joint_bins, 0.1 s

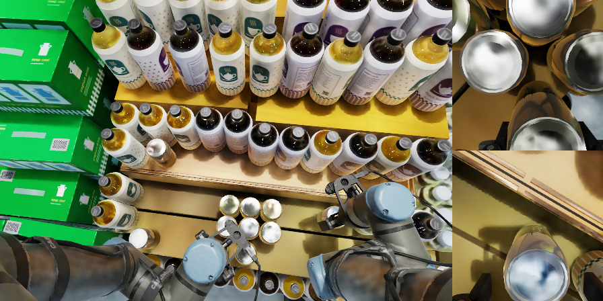R joints -68 -128 -140 -3 91 -9, 391 -290 120, 0 0 -100, 51 -86 0, 88. L joints -115 -125 -147 1 91 20, 242 52 132, -1 0 -100, -70 -71 0, 65. Camera 288 -30 950, 31 12 -94, 14 -99 -8

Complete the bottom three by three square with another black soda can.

128 124 129 131 128 128 255 127 122 131 131 128 127 72
